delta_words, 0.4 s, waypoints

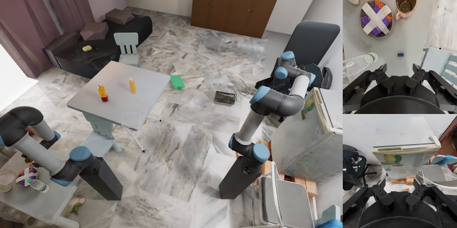R 947 958 1023, 54 82 -19, -34 0 -94, 85. L -1031 1403 613, 0 100 0, 19 0 98, 80. Camera 2066, 0 79 62, 100 0 0

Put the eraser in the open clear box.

R right 0 open 1 L down 117 away 9 tipaway 0 open 1
